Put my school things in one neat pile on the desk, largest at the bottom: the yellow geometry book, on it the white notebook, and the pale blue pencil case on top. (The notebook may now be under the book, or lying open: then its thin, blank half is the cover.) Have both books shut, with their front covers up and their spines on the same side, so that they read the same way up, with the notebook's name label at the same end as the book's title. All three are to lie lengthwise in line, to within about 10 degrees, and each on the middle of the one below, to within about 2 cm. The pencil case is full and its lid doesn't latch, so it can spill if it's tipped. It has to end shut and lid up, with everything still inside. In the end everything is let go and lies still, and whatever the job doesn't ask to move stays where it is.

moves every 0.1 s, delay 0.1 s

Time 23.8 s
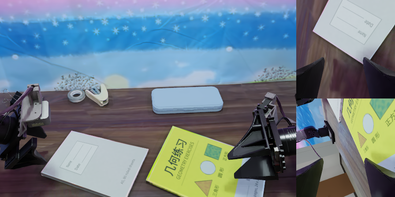C542 R547616328408538512538593498070 L447622343568567530525518405066

R469492524497495499500 L517505481480472491500
R462492528499493499500 L519505477480470491500
R472493523499496499500 L515505480479473491500
R472494522500496499500 L514507480478471491500
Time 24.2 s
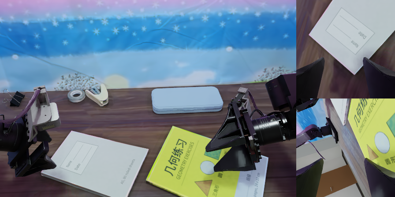C542 R537615332408538502538592497070 L452621339565565539537518409066

R468495524501494499500 L514508481479470491500
R461495528502492500500 L516507479480468491500
R470494523502494500500 L511507484481471491500
R470494523503494500500 L510508484481470491500
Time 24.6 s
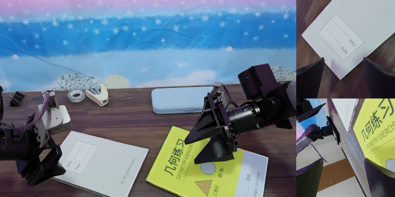C542 R527616337408538494539592498070 L458621335561565546548516414066

R466494524503493500500 L511509484482468491500
R459496526503491500500 L513508482483467490500
R469497520503494500500 L507508487484469490500
R469497520503494500500 L506509488484467490500
